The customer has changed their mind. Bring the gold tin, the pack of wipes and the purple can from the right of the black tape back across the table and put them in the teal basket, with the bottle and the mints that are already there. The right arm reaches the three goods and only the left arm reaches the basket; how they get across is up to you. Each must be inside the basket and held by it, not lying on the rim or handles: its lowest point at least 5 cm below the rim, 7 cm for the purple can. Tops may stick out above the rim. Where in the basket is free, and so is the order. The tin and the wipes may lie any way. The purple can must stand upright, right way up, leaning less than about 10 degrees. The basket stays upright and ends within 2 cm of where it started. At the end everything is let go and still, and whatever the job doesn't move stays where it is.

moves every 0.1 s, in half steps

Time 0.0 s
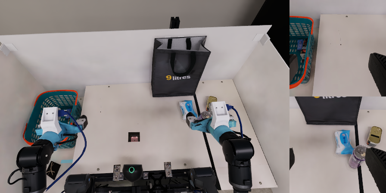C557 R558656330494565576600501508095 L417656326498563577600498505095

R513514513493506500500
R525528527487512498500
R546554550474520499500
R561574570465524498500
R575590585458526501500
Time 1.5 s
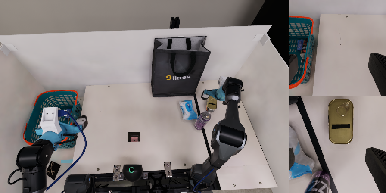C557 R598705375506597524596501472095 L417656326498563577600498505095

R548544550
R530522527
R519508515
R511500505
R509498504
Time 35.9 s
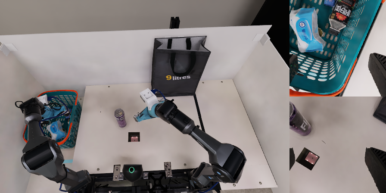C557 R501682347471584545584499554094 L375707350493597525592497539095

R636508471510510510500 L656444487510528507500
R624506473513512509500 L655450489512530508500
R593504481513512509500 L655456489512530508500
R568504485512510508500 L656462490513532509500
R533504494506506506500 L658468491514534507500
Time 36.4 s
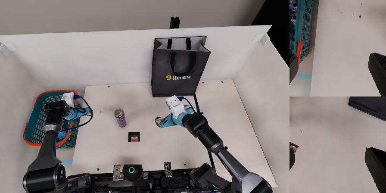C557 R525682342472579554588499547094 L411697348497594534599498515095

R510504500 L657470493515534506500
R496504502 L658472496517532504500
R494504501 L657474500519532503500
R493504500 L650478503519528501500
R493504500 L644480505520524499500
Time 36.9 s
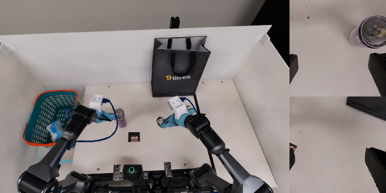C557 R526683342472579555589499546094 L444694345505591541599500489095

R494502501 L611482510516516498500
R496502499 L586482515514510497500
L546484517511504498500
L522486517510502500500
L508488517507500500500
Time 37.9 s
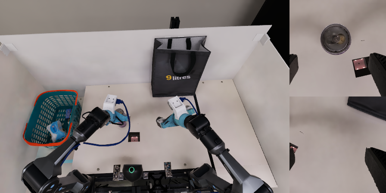C557 R525683342471578555589500546094 L458692346508588546598500482095

L502498504
hold
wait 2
L502524511
L506546523
L510572536
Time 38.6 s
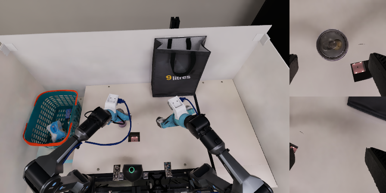C557 R525683342471578555589500546094 L460695349509587548598500481095

L506588541
L503582538
L501570534
L498544521
L494522508
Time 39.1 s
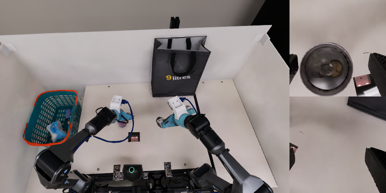C557 R525683342471578555589500546094 L462709356509588547598500481095

L493510500
L492506497
L491508496
L491508496
L492506497
L497502498
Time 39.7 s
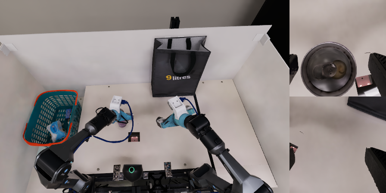C557 R525683342471578555589500546094 L461710356509588547598500482095

hold
hold
L498500499500500500460
L498500499500500500460
L498500499500500500460
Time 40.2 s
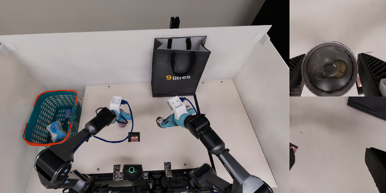C557 R525683342471578555589500546094 L461710355508588547598500482060

L500498500500500500460
L500498500500500500460
L500498500500500500460
L500498500500500500460
L493480503
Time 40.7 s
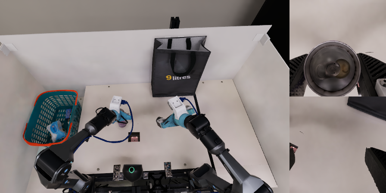C557 R525683342471578555589500546094 L460710355508588547598500482057

L489462505
L458438515503494499490
L434418526504490498490
L400408534505478496490
L380406537505468496490
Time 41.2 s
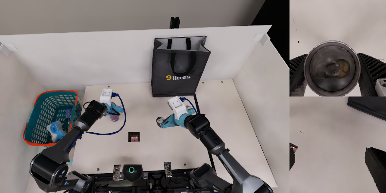C557 R525683342471578555589500546094 L447697361504587549600501491057

L365408539507458497490
L361412538507454497490
L358418539508450496490
L354422541509448497490
L350438543507446497490
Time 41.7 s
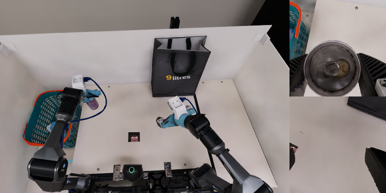C557 R525683342471578555589500546094 L417680370487584554597498526057

L347448544506446499490
L342464545504448501490
L337476544504448501490
L337502542502450501490
L336524539500450500490
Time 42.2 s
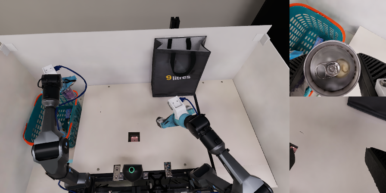C557 R525683342471578555589500546094 L384675380468582548581497559057

L344556530497452498490
L353580521493452496490
L366604509492454494490
L377614504492454494490
L388622501493456493490
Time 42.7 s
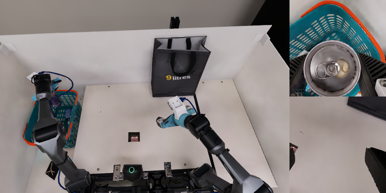C557 R525683342471578555589500546094 L355696382458586528556500583057

L393626500494458494490
L408636500498464496490
L418642500498468499490
L440646503500476500490
L456654501500482500490
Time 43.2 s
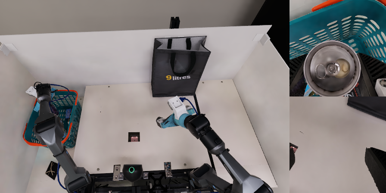C557 R525683342471578555589500546094 L338726380455588514534503594057

L474634502502490501490
L488610504
L494578506
L497556508
L497532508
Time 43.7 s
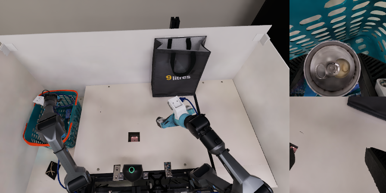C557 R525683342471578555589500546094 L336745379454588513531503595057

L498514506
L502512501
L503512499
L503512499
L503512499
L501512498
L502512497
L502510497
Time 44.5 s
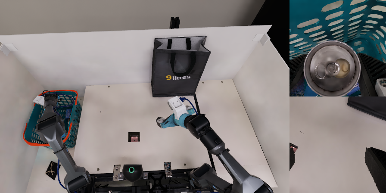C557 R525683342471578555589500546094 L335746380453587514531502595057

L502510497
L502510497
L502508497
L502508497
L502508497
L502508497
L502506497
L502506497499500497524
L502506497499500497524
L504506498499500497520
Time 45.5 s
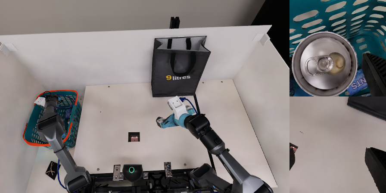C557 R525683342471578555589500546094 L336750378455589512531504595077

L501488506
L494470513508500503500
L494468513507500504500
L495472511505500503500
L494452508503500502516
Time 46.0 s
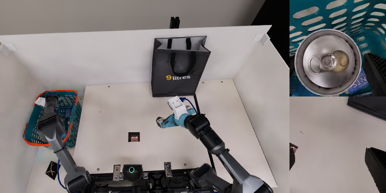C557 R525683342471578555589500546094 L336748379455588513531502595083

L495434504502500501516
L501396496499500502509
L507366490
L518346473
L527336460
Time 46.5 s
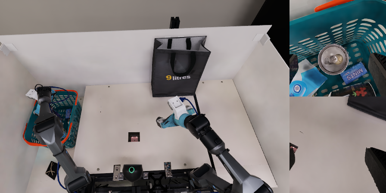C557 R525683342471578555589500546094 L336724379453587514531501595094

L539348446499500502500
L546364442
L546400449499502502500
L542434456497502501500
L529476471
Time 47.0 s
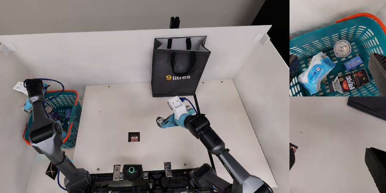C557 R525683342471578555589500546094 L342697370451585518531499595094

L518502483494500498500
L511514491494500498500
L509516494494500498500
L508512496494500498500
L507508497
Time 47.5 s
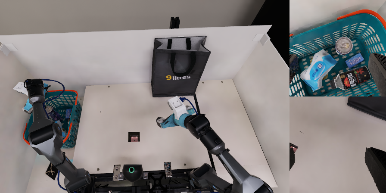C557 R525683342471578555589500546094 L344697369451586517532500595094

L505508496
L502506497
L498506499
L498504499
L498504499
hold
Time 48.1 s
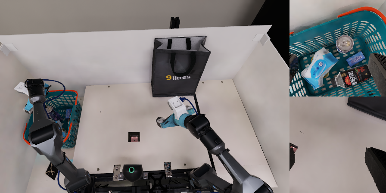C557 R525683342471578555589500546094 L344697369452586515532501595094

hold
hold
hold
hold
hold
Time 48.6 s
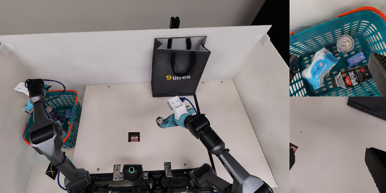C557 R525683342471578555589500546094 L344698369452586515532501595094

hold
hold
hold
hold
hold
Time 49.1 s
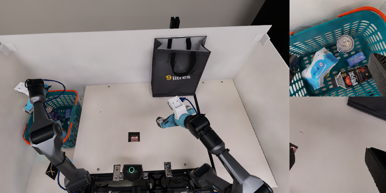C557 R525683342471578555589500546094 L344698369452586515532501595094

hold
hold
hold
hold
hold
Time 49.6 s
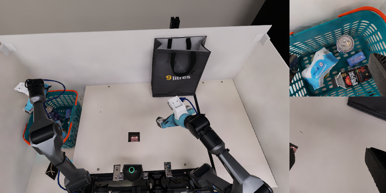C557 R525683342471578555589500546094 L344698369452586515532501595094

done
